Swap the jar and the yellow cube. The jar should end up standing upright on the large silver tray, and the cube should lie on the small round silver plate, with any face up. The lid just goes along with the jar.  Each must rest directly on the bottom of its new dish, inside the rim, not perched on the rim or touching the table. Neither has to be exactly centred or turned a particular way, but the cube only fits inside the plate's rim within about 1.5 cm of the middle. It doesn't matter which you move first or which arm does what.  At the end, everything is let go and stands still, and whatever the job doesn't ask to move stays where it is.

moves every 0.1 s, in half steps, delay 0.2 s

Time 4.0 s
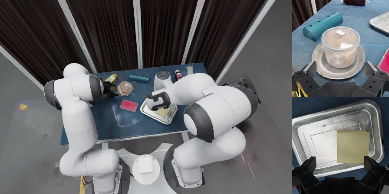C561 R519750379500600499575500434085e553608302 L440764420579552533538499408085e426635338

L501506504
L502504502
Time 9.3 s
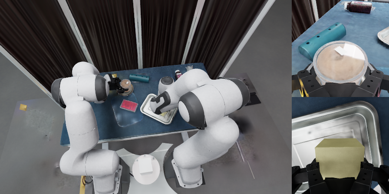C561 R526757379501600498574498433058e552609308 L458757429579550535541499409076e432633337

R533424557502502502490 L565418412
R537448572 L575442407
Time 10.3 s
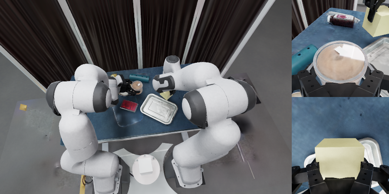C561 R534744403501600501570500428058e554610312 L482747413579552533540497408076e440620322

R526480578 L566460430510502499490
R521478565 L553460439510502499490
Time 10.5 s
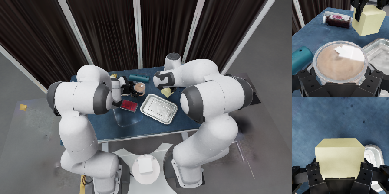C561 R536745409501600501569500428058e553612317 L488747409579552533540497408076e442619320

R518478557 L555460437508502499490
R516478547497498504490 L557460437508502497490
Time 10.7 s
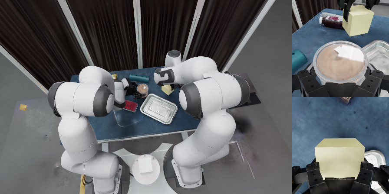C561 R537745414502600501569500427058e553613320 L492747406579552533540497408076e443619319

R514476544 L564462432510502497490
R512474534 L549462440510502499490
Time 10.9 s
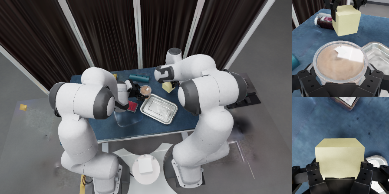C561 R538745418502600501569499427058e553614323 L497747403579552533540497408076e444618317

R507472521499496504490 L551464438510502499490
R505472511499496506490 L553462439510502499490
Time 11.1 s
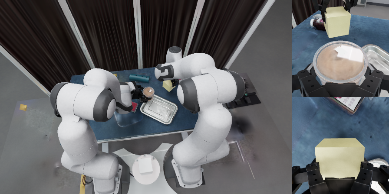C561 R539746421502600500568499427058e552615325 L502747399579552533540497408076e446617316

R502470502499494506490 L561462436510502497490
R502470500499494506490 L548462446508502499490
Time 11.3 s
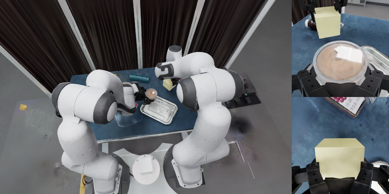C561 R540746423502600501568499426058e552616327 L507747395579552533540497409076e447617314

R502468498499494506490 L543476449508504499490
R502468500499496506490 L534486456510502499490
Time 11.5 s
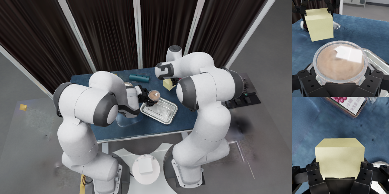C561 R540746423502600501568499427058e552616327 L513747392579552533540497409076e449616313

R502470498 L529494462510502497490
R501474496 L525500463510502499490
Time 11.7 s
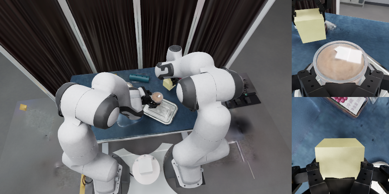C561 R540746423502600500568499427058e552616327 L517747389579552532540496408076e450616312

R499480492 L518498472508502499490
R497488492 L508502483508502499490
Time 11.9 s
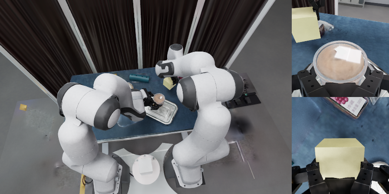C561 R540744424500600500569500427058e553616327 L520748386579552533540497409076e451616312

R497496492 L501504490508502499490
R499504492 L497504495510502499490
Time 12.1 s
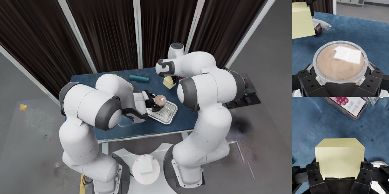C561 R540742424500600500569500428058e553615325 L522750384579552533540497408076e452617313

R499508492 L498502498510502497490
R499506494 L500500500510502497490
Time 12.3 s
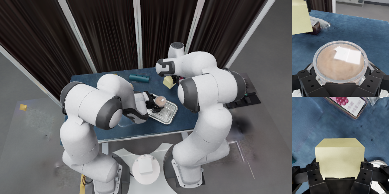C561 R540741424500600500569500428058e553615325 L522751383579552533540497409076e453617313

R498504498 L504498503509502495490
L505496505509502495490
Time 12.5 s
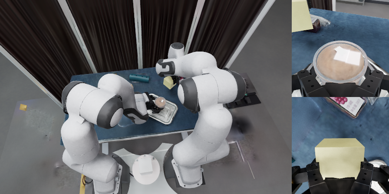C561 R540742423500600500569500428058e553615325 L521753383578553533540497409076e453618314

R499498504 L507490507511504493490
R499498504 L507484509511504493490
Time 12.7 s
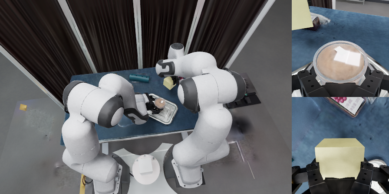C561 R540742422500600499569500428058e553615325 L521755382578554533541497409076e454619315

R499498504 L507480509511502493490
L505476509511502493490
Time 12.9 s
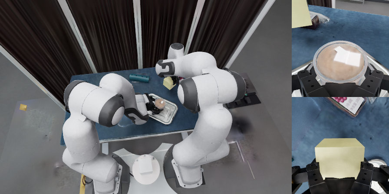C561 R540742423500600499569500428058e553615325 L521756382578554532540497408076e454619316

L503474508511502493490
L503474508511502493490
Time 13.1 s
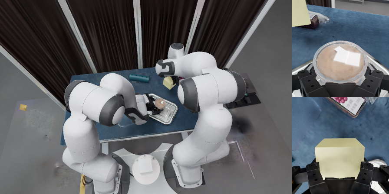C561 R540742423500600500569500428058e553615325 L522756382578554532540497408076e454619316

L501478508509502495490
L497482506506500497490
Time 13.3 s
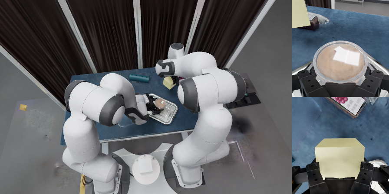C561 R540742423500600500569500428058e553615325 L522756382579552533539498408076e454619316

L494484503
L494486501
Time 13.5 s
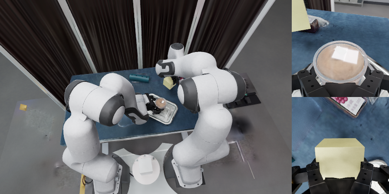C561 R540742423500600500569500428058e553615325 L523755383579551533539499408076e454619317

L494488499
L495492495
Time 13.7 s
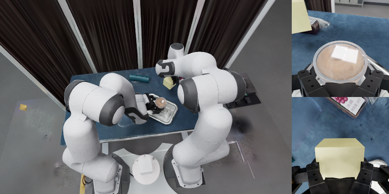C561 R540742423500600500569500428058e553615325 L523754383580550534539500408076e454619316

L495496491
L497500490
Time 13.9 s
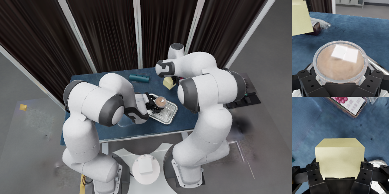C561 R540742423500600500569500428058e553615325 L522754384580550534539501408076e453619316

L497502492
L501502494
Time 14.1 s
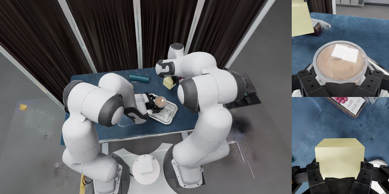C561 R540742423500600500569500428058e553615325 L522753384579550534539501408076e453619315

hold
hold
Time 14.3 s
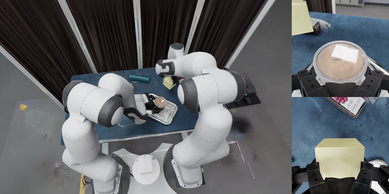C561 R540742423500600500569500428058e553615325 L522753383579550534539501408076e453618315

hold
hold
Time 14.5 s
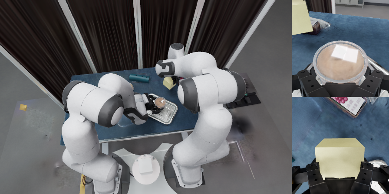C561 R540742423500600500569500428058e553615325 L522753383580550534539500408076e453618315

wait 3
L494518499
L490536497
L488554496
L488570496
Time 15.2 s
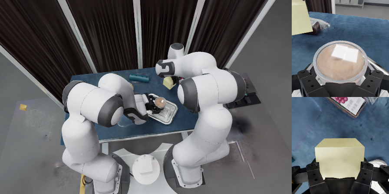C561 R540742423500600500569500428058e553615325 L522753383580550534539500408076e453619315

L492576499
L495574503
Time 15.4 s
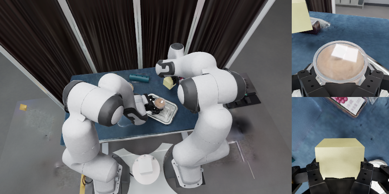C561 R540742423500600500569500428058e553615325 L521755382580549535540501408076e453619317

L499558508
L502540512
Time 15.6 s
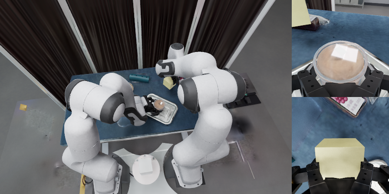C561 R540742423500600500569500428058e553615325 L520760381580549534539500408076e454621320

L506528515
L506520517
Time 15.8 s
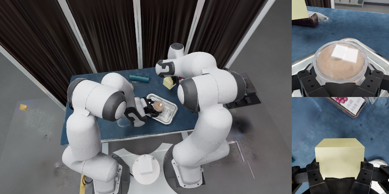C561 R540742423500600500569500428058e553615325 L520762380580550534539500408076e454623321

L504520515500500502514
L504520513500500502508
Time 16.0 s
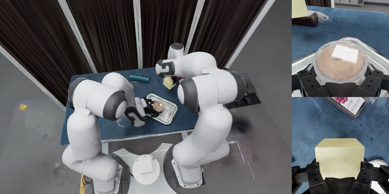C561 R540742423500600500569500428058e553615325 L520763381580549534539500408076e455623322

L503522510500500502508
L503520506
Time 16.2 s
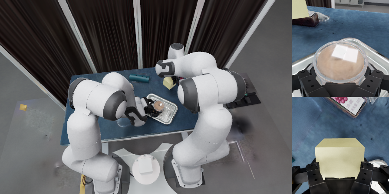C561 R540742423500600500569500428058e553615325 L520763381580549534540500408079e455623322

L502516500
L500514498
